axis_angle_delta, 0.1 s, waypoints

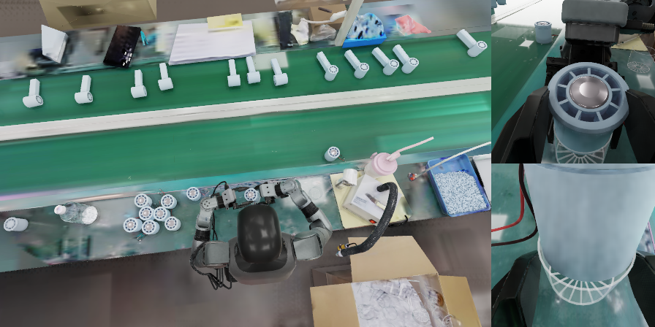R 207 -6 52, -10 85 -51, 99 10 -3, 56. L 205 16 121, 17 -98 -9, -98 -17 3, 47. Camera 25 45 1111, 30 -2 -95, -8 -100 0

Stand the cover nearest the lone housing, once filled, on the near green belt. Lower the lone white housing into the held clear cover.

right position: 0.1 0.0 0.0; rotation: 0.23 -0.25 -0.94 0.7; gripper: 4.3
left position: 0.1 -0.8 -1.3; rotation: 0.98 0.19 0.03 9.7; gripper: 3.4
